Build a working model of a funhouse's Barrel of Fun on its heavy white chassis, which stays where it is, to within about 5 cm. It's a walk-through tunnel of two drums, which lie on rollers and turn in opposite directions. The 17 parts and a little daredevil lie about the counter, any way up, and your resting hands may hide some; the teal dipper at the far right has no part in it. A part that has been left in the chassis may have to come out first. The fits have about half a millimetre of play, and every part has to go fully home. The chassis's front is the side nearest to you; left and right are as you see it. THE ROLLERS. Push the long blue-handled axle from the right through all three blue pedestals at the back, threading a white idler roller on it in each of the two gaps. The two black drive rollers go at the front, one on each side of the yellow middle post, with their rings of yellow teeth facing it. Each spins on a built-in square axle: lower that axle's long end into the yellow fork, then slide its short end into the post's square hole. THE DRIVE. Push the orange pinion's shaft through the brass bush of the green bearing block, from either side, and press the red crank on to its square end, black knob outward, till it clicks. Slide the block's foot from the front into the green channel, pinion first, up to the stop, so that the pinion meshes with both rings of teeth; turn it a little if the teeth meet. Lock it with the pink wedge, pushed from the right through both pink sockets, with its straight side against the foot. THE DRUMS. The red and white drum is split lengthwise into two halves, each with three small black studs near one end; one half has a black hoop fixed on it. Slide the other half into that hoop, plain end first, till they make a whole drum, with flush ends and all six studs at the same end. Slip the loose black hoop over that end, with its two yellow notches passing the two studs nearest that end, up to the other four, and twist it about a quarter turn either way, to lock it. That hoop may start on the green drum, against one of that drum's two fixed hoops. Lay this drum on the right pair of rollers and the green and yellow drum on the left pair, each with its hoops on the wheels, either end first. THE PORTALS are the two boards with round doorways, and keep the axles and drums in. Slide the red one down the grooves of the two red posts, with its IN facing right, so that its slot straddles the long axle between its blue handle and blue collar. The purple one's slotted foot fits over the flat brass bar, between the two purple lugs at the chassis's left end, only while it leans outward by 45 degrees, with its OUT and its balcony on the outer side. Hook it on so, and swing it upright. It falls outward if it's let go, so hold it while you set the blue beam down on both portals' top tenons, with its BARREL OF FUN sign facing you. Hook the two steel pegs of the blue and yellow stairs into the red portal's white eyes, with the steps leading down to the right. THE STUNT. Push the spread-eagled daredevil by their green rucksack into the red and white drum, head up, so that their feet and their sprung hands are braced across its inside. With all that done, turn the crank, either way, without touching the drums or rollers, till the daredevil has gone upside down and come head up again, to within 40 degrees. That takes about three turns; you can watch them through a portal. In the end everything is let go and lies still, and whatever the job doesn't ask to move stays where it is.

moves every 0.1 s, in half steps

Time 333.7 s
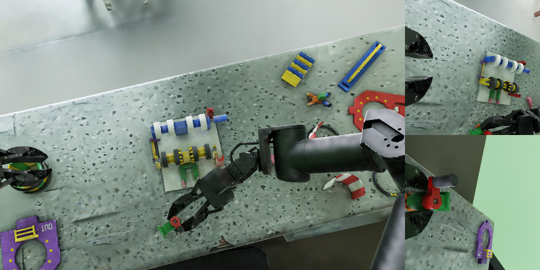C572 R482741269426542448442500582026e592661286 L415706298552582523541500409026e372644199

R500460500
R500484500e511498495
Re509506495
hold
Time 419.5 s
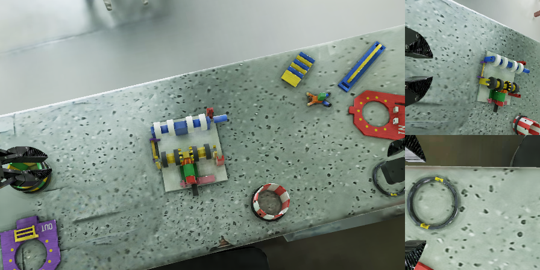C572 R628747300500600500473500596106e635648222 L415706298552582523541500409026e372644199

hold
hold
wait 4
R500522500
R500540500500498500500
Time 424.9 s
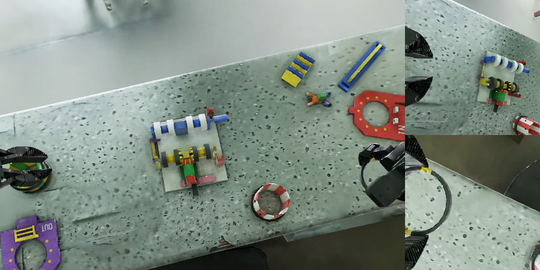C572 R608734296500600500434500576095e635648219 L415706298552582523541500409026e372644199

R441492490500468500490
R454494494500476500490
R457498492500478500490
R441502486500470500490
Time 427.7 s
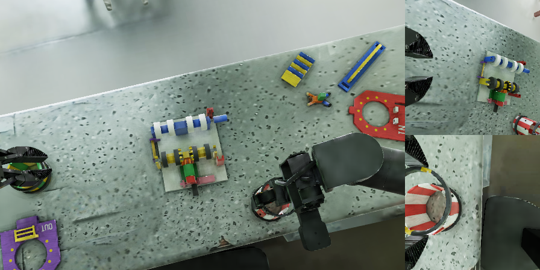C572 R547737284499600501404500473095e623649262 L415706298552582523541500409026e372644199

R486506495498492500490
R486506495500492500490
R484506494500490500490
R487506493498492500490
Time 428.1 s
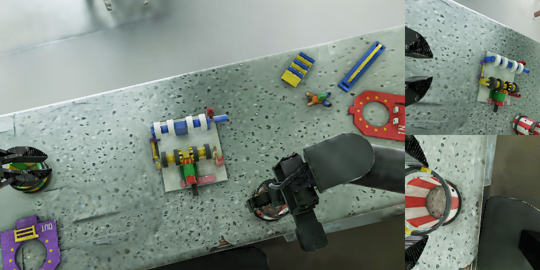C572 R544737283499600501406500467095e621649264 L415706298552582523541500409026e372644199

R494504497
R498504498
R500502498
R500502496
R500502496
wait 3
R502506496500496500490
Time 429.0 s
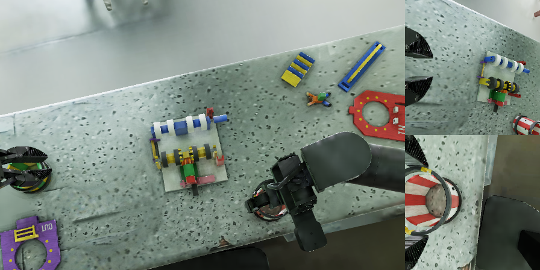C572 R544738283499600501406500466095e620650265 L415706298552582523541500409026e372644199

R504508496500492500490
R504512496
R502516500
R500512498
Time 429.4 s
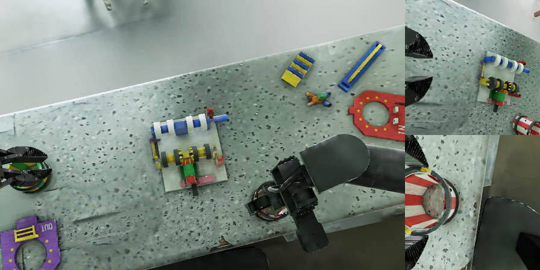C572 R544740282499600501407500463095e620650265 L415706298552582523541500409026e372644199

R500512500
R500514500
R500512498
R500512500
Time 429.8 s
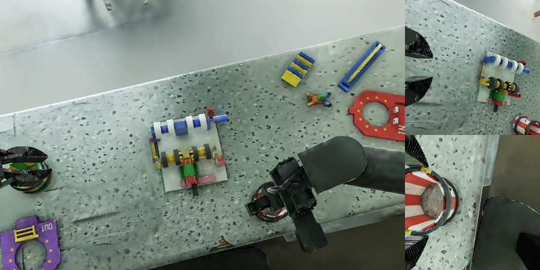C572 R544742282499600501407500463095e620651266 L415706298552582523541500409026e372644199

R500514500
R500512500
R500512500
R500514500
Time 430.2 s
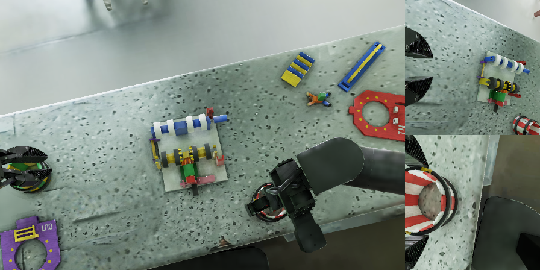C572 R544745282499600501407500463095e619652266 L415706298552582523541500409026e372644199

R500510500
R498510500
R498514502
R500512500
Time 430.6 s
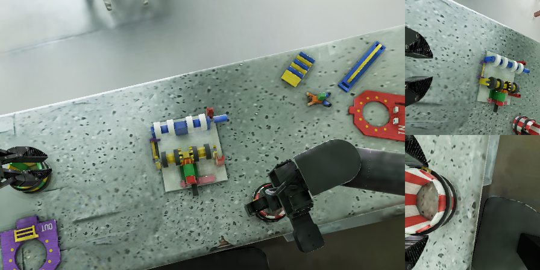C572 R544747282499600501407500463095e619652267 L415706298552582523541500409026e372644199

R500506500
R500500500
hold
R500498500
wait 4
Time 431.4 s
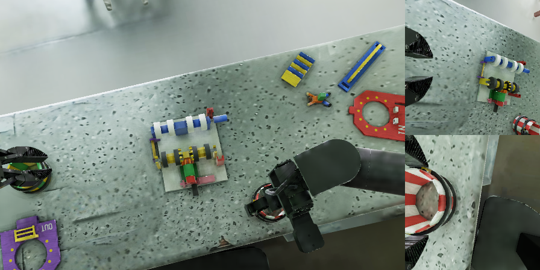C572 R544746282499600500407499463095e619652267 L415706298552582523541500409026e372644199

L529510493503502494540
L555520487505502490540
L568528481503502488540
L542518486501502492540
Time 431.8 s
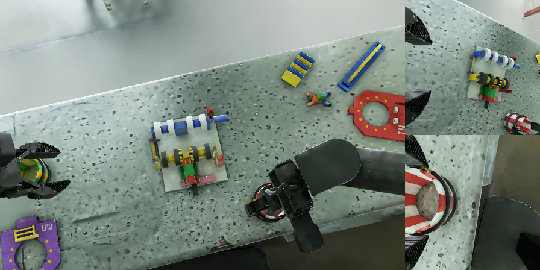C572 R544746282499600500407500463095e619652267 L424709296558578526540500409071e372645198

L542520484501502492539
L556522485503502490527
L568528479503504488513
L542518486501502492500
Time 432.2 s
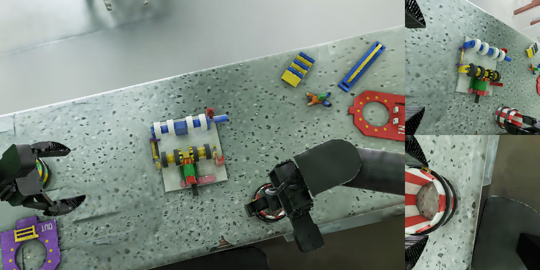C572 R544746282499600500407500463095e619652267 L435713294563573527539500408105e372646197

L544520484501502492500
L557522488503502490500
L570528479501504488500
L544518484501502492500
